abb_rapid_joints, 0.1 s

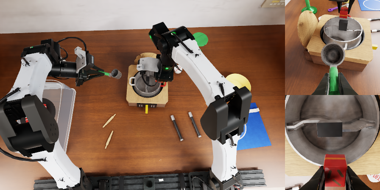R joints 24 126 119 -80 -5 -59, 400 -59 135, 2 11 -99, 99 -11 1, 25. L joints 11 119 97 -72 62 95, 407 173 180, 12 -88 -46, -99 -13 0, 11. Camera 67 26 796, 36 -1 -93, -4 -100 0
T_ROB_R: MoveAbsJ [23.7,126.3,119.0,-79.7,-5.2,-59.3], vmax, fine, tool0;
T_ROB_R: g_MoveTo 24.7;
T_ROB_L: MoveAbsJ [11.0,119.0,97.1,-72.2,61.6,94.7], vmax, fine, tool0;
T_ROB_L: g_MoveTo 11.1;

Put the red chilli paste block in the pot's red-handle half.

T_ROB_R: MoveAbsJ [24.4,126.6,119.6,-79.8,-6.8,-60.0], vmax, fine, tool0;
T_ROB_R: g_MoveTo 23.7;
T_ROB_L: g_MoveTo 0.0;
